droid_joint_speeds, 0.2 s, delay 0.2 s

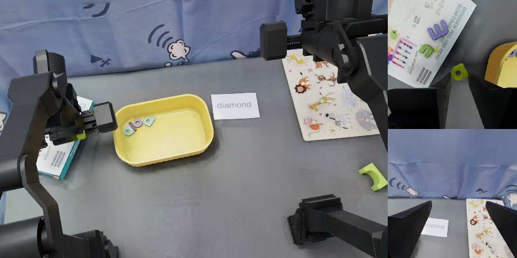R joints 1 71 73 -44 1 0, 354 -232 283, 75 -2 -66, -1 -100 2, 85. L joints 4 91 62 -57 -1 -3, 285 250 84, 7 2 -100, 12 -99 -1, 23. Camera -22 42 784, 37 -7 -93, -16 -99 1

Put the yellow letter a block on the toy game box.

[0.00, 0.00, 0.00, 0.00, 0.00, 0.00, 0.01, 0.36, 0.17, -0.14, 0.31, 0.03, 0.32, 0.79]
